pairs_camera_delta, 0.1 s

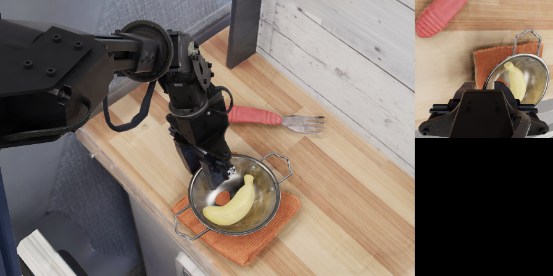R -1 35 662, 19 71 68, 64 44 -63, 26. Camera 605, 0 -55 -84

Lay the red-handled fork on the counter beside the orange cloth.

position x=+0 y=-2 z=-1 rotation rx=+0.5 ry=+0.5 rz=-0.7 grip=+1
